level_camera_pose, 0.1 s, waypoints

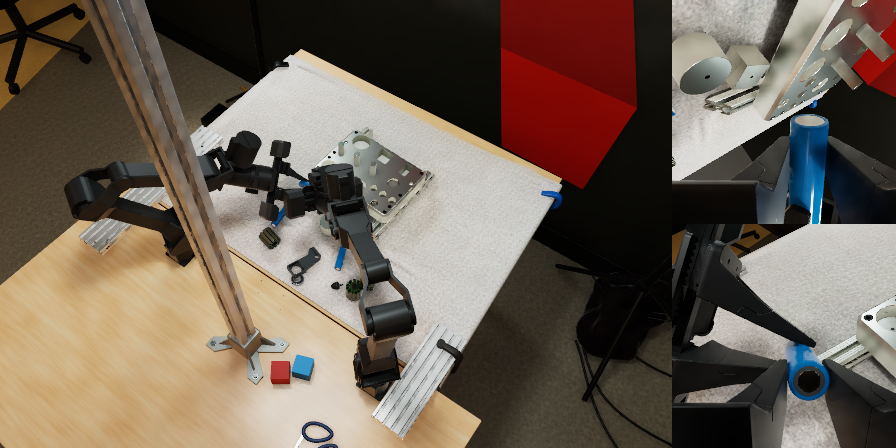R -60 1058 763, -45 50 74, 89 22 39, 15. L -81 1080 786, 87 48 15, 19 -59 78, 15. Camera 1217, 0 85 53, 100 0 0
R485765441455550574589522539015 L480770446587548515519441578015

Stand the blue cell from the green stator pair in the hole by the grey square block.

R485765441454549574589522540000 L480770446587548514520441578034
